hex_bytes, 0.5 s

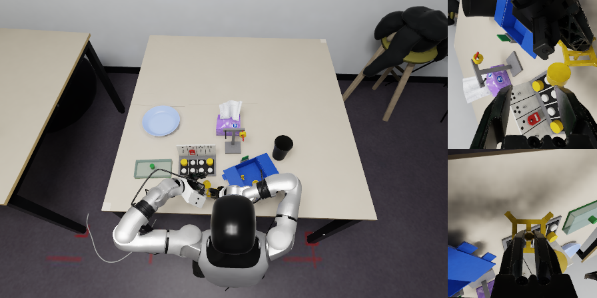R -28 979 329, -48 84 27, -87 -49 -4, 10. L -66 900 362, 61 65 45, -39 74 -55, 45. Camera 1077, 1 87 48, 100 -1 0

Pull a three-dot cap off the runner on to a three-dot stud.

7FD7FE8078047F280AFFF7F08FB8357E683F7B26F3
